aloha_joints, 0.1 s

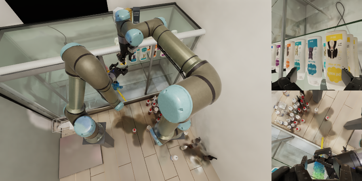R joints 115 -86 84 -89 -91 -15, 419 31 1023, -1 0 -100, -64 77 0, 55. L joints 43 -62 144 -251 -72 -3, 512 72 892, 87 -46 -19, 47 88 0, 88. Camera -197 1 1631, 52 -3 -86, -5 -100 1
[0.745, -1.082, 2.519, -4.387, -1.249, -0.055, 1.00, 2.001, -1.502, 1.472, -1.547, -1.581, -0.256, 0.63]

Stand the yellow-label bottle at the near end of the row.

done
